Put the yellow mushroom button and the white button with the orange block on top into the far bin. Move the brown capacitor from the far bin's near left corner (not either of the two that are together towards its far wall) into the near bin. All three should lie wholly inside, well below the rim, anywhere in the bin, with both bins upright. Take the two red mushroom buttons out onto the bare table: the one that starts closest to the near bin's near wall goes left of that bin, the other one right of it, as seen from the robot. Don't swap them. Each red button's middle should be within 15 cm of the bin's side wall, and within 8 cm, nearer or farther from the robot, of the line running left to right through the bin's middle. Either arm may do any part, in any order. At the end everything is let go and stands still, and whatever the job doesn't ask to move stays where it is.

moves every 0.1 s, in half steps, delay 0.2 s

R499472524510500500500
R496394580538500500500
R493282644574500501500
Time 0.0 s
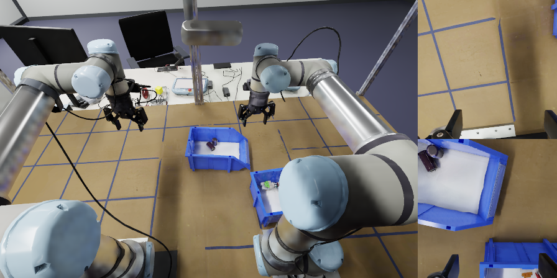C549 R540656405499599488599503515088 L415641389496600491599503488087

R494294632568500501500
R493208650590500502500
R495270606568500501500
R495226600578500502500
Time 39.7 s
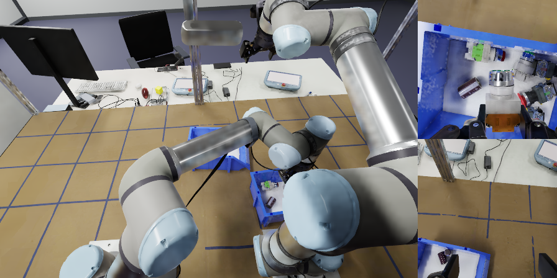C549 R539595434497587550599495514088 L569682357499600503595500531037

L302510673500504500490
L346508629
L266514667
L310510629
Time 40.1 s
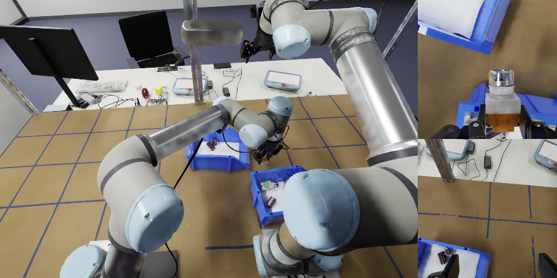C549 R539595434497587550599495514088 L547683381499600503595500530037

L247516644500504500490
L305514605
L265518605
L261520591502504500490
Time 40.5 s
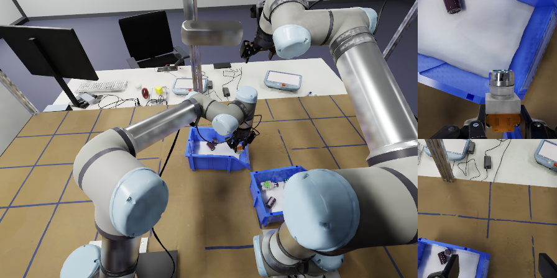C549 R539595434497587550599495514088 L522685398499600503596500529037

L311516567
L346514549
L401508529
L441506517
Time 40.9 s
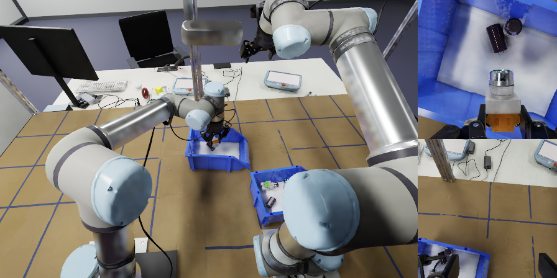C549 R539595434497587550599495514088 L496687409499600503596500527037

L467502510
L484502505
L492500504
L496500502
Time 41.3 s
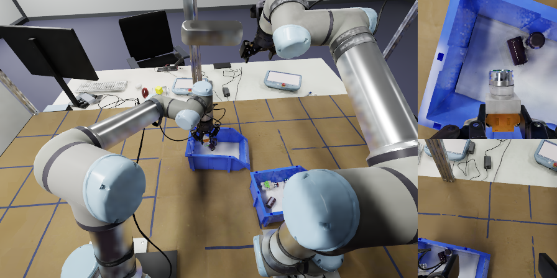C549 R539595434497587550599495514088 L487688412500600503596500527037

hold
hold
hold
hold
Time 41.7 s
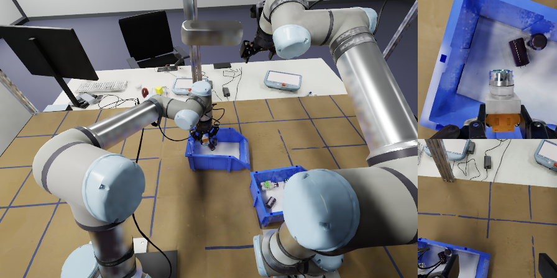C549 R539595434497587550599495514088 L486688412499600503596500527037

L500512500
L498524500
L498536500
L496544498
L496550498
L496552498
L496554498
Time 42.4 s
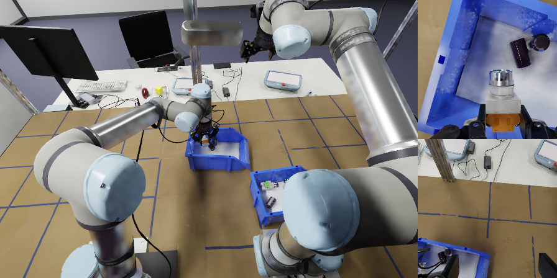C549 R539595434497587550599495514088 L486691412500600504596499527037

L496550498
L496550498
L496550498
L498550498
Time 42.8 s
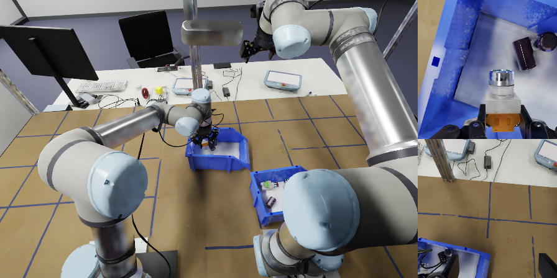C549 R539595434497587550599495514088 L485696412500600504596499527037

L498552498
L498550498502500500490
L498548498
L498544498
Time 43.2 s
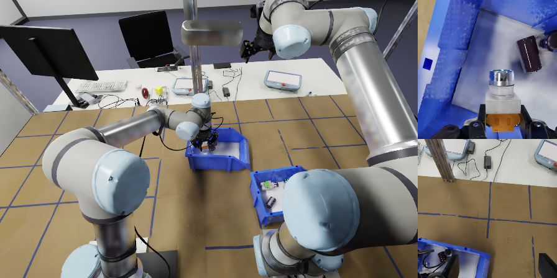C549 R539595434497587550599495514088 L485702412500600504596499527037

L498540498
L498536498
L498534498
L498532498
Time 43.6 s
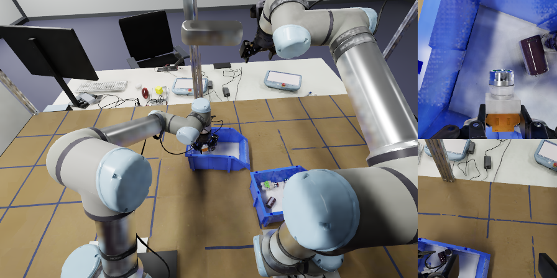C549 R539595434497587550599495514088 L485707412500600505596499527037

L498530498
L500526498
L500524498
L500522500
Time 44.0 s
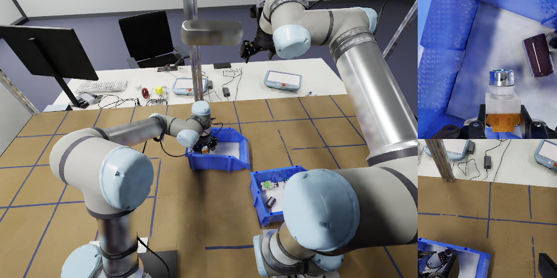C549 R539595434497587550599495514088 L484710412500600505596499527037

L500522500
L500520498
L500518498
L500516498
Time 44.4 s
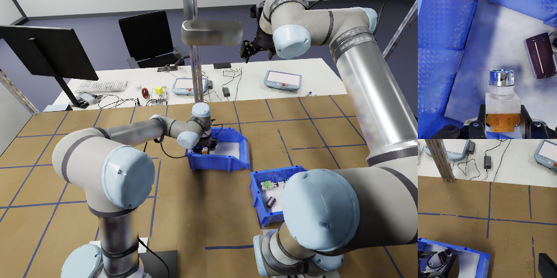C549 R539595434497587550599495514088 L484712412500600505596499527037

L500516498
L500514498
L500514498
L500514498
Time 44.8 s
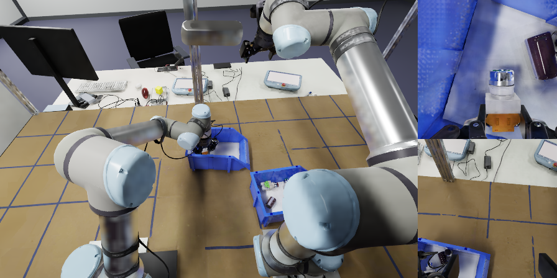C549 R539595434497587550599495514088 L484714412500600505596499527037

L500514498
L500514500
L500514500
L500512500
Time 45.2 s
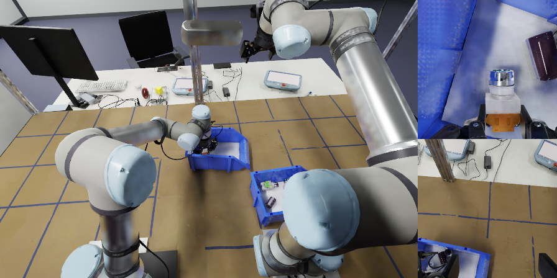C549 R539595434497587550599495514088 L484715412500600505596499527037

L500512498
L500512498
L500512498
L500510498
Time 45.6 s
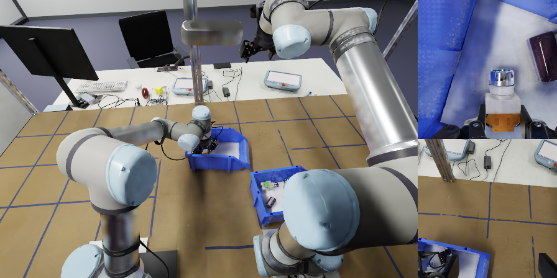C549 R539595434497587550599495514088 L484716412500600505596499527037

L500508498
L500508498
L500506498
L500506498
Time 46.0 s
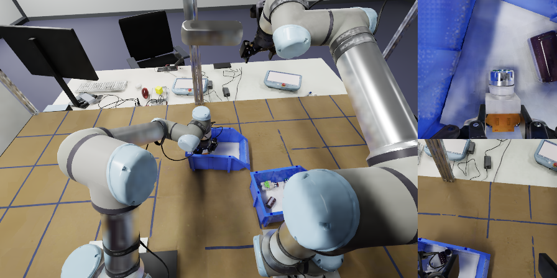C549 R539595434497587550599495514088 L484717412500600505596499527037

hold
hold
hold
hold
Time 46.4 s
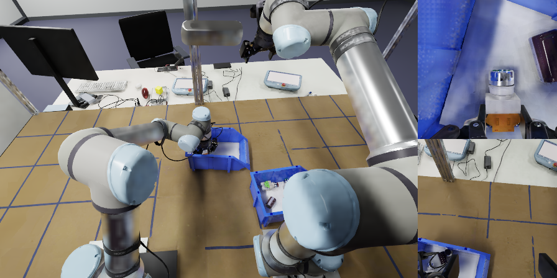C549 R539595434497587550599495514088 L484717411499600505596499527037

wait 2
L500498500500500500516
L500498500500500500516
L500494500500500500516
L500492500500500500516
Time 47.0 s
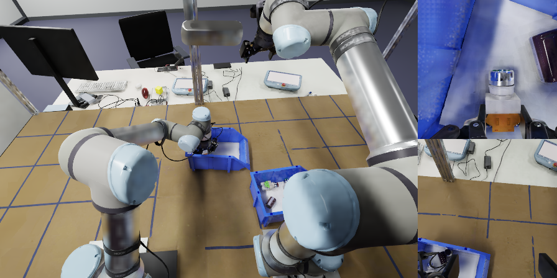C549 R539595434497587550599495514088 L484718411499600505596499527037

L500480502500500500515
L500468502
L502456504
L502450504
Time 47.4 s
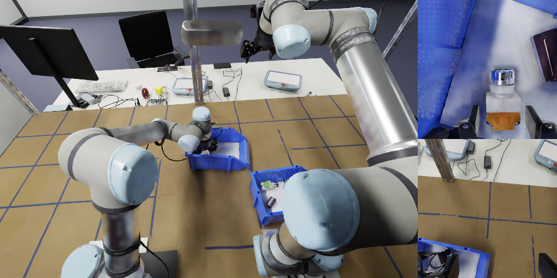C549 R539595434497587550599495514088 L484717411499600504596500527053

L502448504
L502446502
L502446502
L502452502
